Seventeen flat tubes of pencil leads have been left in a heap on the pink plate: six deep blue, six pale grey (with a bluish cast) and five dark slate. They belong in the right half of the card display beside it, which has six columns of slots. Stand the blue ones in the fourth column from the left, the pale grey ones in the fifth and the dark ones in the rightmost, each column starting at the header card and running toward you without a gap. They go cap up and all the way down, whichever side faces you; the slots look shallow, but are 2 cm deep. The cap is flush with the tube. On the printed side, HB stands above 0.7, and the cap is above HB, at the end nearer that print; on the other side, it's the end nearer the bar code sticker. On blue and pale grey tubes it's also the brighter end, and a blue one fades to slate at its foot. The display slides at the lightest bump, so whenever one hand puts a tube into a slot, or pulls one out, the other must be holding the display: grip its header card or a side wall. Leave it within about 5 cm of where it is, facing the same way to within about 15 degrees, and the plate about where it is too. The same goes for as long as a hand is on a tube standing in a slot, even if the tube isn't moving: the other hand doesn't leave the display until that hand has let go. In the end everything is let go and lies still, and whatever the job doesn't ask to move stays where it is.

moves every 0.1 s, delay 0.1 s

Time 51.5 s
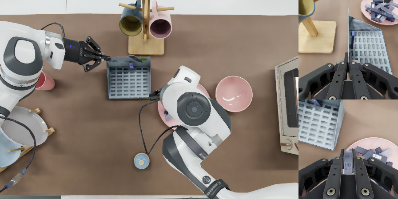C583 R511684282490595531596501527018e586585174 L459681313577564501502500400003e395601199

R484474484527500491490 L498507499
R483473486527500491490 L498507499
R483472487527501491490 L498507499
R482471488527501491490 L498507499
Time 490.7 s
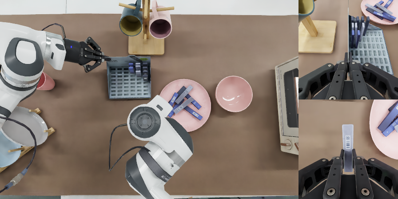C583 R495695251500600499600501504018e573587171 L459682313577564502502500400003e395601199

R474528497501510500490 L497504499
R480532499501507500490 L497504499
R486526502501504500490 L497504499
R490524504 L497504499
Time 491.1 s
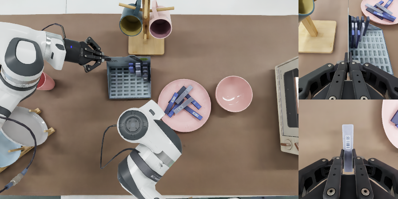C583 R490701249500600498600499495018e569590173 L459682313577564502502500400003e395601199

R491521504 L497504499
R491517504 L497504499
R491517503 L497504499
R492517503 L497504499
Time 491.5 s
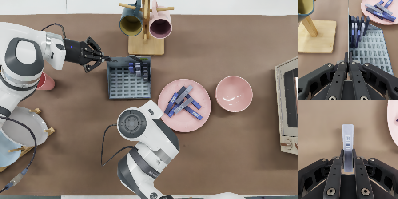C583 R489705249501600498600499494018e567592174 L459682313577564502502500400003e395601199

R492516503 L497504499
R492516502 L497504499
R493517502 L497504499
R493514502 L497504499
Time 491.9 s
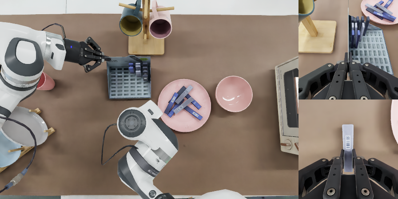C583 R489708250501600498600499494018e566592175 L459682313577564502502500400003e395601199

R493514502 L497504499
R493514501 L497504499
R493512501 L497504499
R494511501 L497504499
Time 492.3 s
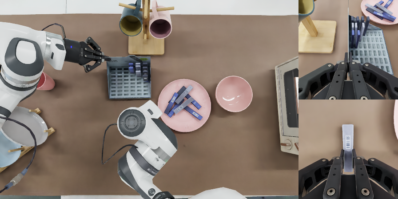C583 R489709250501600498600499494018e566593176 L459682313577564502502500400003e395601199

R494509501 L497504499
R494508501 L497504499
R494508501 L497504499
R494508501 L497504499
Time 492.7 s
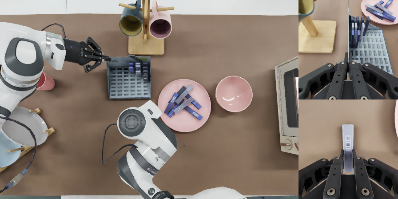C583 R488710250501600498600499494018e565593176 L459682313577564502502500400003e395601199

R495508500 L497504499
R497506499 L497504499
R499504499 L497504499
L497504499
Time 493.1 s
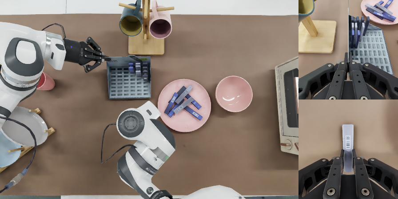C583 R487712250500600499600500493018e564594177 L459682313577564502502500400003e395601199

R501499500 L497504499
R502498500 L497504499
R502498500 L497504499
R502498500 L497504499
R502498500 L497504499
R502498500 L497504499
R502498500 L497504499
R502498500 L497504499
R502498500 L497504499
R501498499 L497504499
R501498499500500500527 L497504499
R501498499500500500527 L497504499
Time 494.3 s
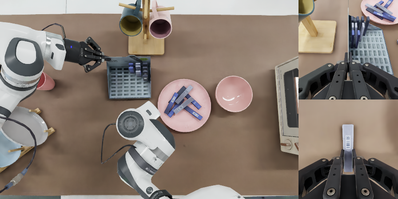C583 R487713250500600499600500493018e564594177 L459682313577564502502500400003e395601199

R501498499500500500527 L497504499
R501499499500500500520 L497504499
R501500498500500500508 L497504499
L497504499
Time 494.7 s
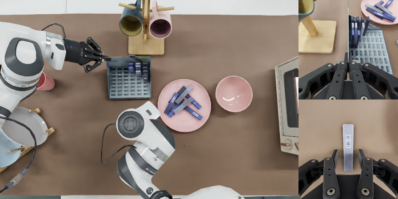C583 R487712250500600499600500493045e564594177 L459682313577564502502500400003e395601199

L497504499
L497504499
L497504499
L497504499
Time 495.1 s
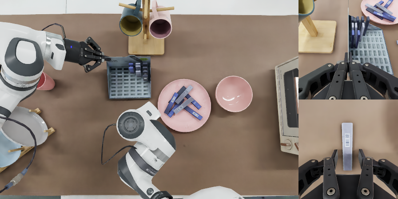C583 R487712250500600499600500493045e565594177 L459682313577564502502500400003e395601199

L497504499
L497504499
R500495507497500501500 L497504499
R500489513493500501500 L497504499
R500488521488500501500 L497504499
R497489527483499502500 L497504499
R492496524485498503500 L497504499
R487505524485498504500 L497504499
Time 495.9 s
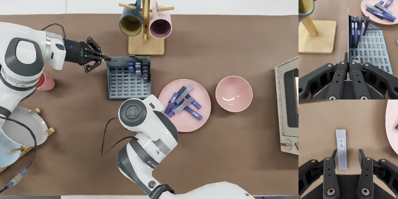C583 R491707254502600493600497491045e565595179 L459682313577564502502500400003e395601199

R484511521485498504500 L497504499
R483511514486498505500 L497504499
R483509513487498505500 L497504499
R484508512487498506500 L497504499
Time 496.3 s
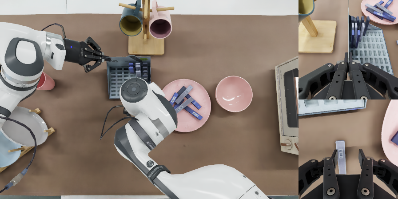C583 R491708260503599485599496491045e563600185 L459682313577564502502500400003e395601199

R484508510488498506500 L497504499
R485510508490498506500 L497504499
R485510506491498506500 L497504499
R485511502492497506500 L497504499
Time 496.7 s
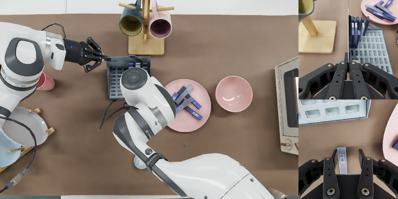C583 R491709263502598480599496491045e562604189 L459682313577564502502500400003e395601199

R486512500493497506500 L497504499
R486511500493498506500 L497504499
R487511500493498506500 L497504499
R487509501494498506500 L497504499
